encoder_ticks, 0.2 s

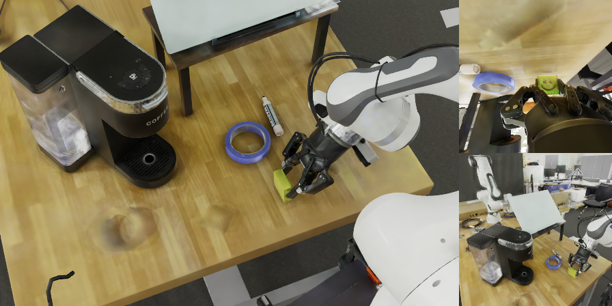R joints -91 53 49 -139 -12 149 -112, 385 -85 33, 7 67 -74, -97 20 9, 52. Camera -106 384 1176, 46 -30 -84, -55 -84 0
1010,2657,2605,463,1911,3748,779,52

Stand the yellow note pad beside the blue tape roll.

983,2710,2603,473,1900,3758,703,11
